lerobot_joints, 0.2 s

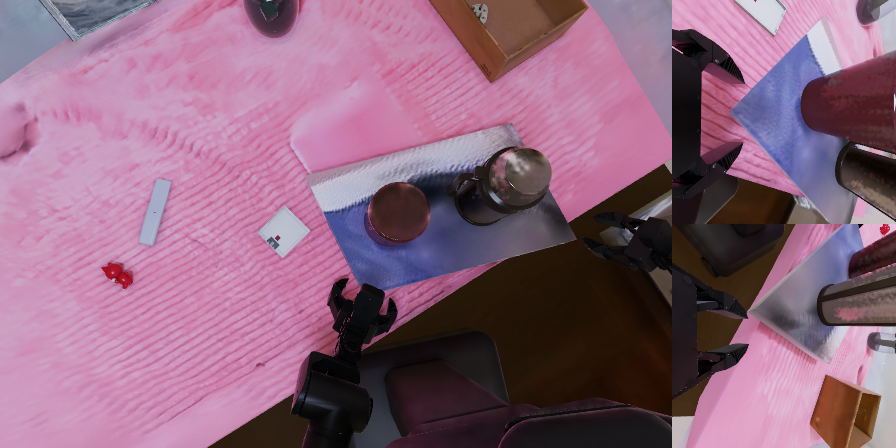R joints 32 -49 -4 -91 -13 3 38, 297 -405 45, 47 43 -77, 73 -68 6, 45. L joints 28 21 -21 -119 -4 43 -10, 268 97 14, 50 -36 -79, -58 -81 0, 94. Camera 282 170 1183, 12 -3 -99, -20 -98 0
{"right_j1.pos": 32.2, "right_j2.pos": -49.0, "right_j3.pos": -4.2, "right_j4.pos": -90.7, "right_j5.pos": -12.7, "right_j6.pos": 2.8, "right_j7.pos": 38.5, "right_grip.pos": 48, "left_j1.pos": 27.9, "left_j2.pos": 20.6, "left_j3.pos": -21.5, "left_j4.pos": -119.0, "left_j5.pos": -4.0, "left_j6.pos": 43.5, "left_j7.pos": -9.9, "left_grip.pos": 100}

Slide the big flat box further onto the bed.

{"right_j1.pos": 38.3, "right_j2.pos": -45.2, "right_j3.pos": -6.6, "right_j4.pos": -97.8, "right_j5.pos": -13.8, "right_j6.pos": 8.0, "right_j7.pos": 35.3, "right_grip.pos": 49, "left_j1.pos": 27.3, "left_j2.pos": 21.9, "left_j3.pos": -21.9, "left_j4.pos": -119.1, "left_j5.pos": -2.2, "left_j6.pos": 43.7, "left_j7.pos": -8.5, "left_grip.pos": 100}
